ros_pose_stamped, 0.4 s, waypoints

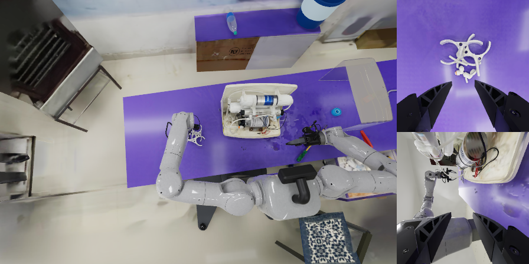R 206 -202 317, 0 98 -21, 0 -21 -98, 46. L 375 390 268, 1 1 -100, -99 11 0, 59. Camera 116 353 1381, 22 -3 -98, -14 -99 0
right_pose: {position: {x: 0.2063, y: -0.2019, z: 0.3170}, orientation: {x: -0.777, y: 0.001, z: -0.001, w: 0.630}}
right_gripper: {position: 0.0462}
left_pose: {position: {x: 0.3755, y: 0.3903, z: 0.2682}, orientation: {x: -0.668, y: 0.744, z: 0.000, w: 0.004}}
left_gripper: {position: 0.0587}

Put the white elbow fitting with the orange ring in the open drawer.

right_pose: {position: {x: 0.2060, y: -0.2022, z: 0.3166}, orientation: {x: -0.777, y: 0.001, z: -0.001, w: 0.630}}
right_gripper: {position: 0.0458}
left_pose: {position: {x: 0.3810, y: 0.3870, z: 0.2586}, orientation: {x: -0.715, y: 0.699, z: 0.001, w: 0.003}}
left_gripper: {position: 0.0436}
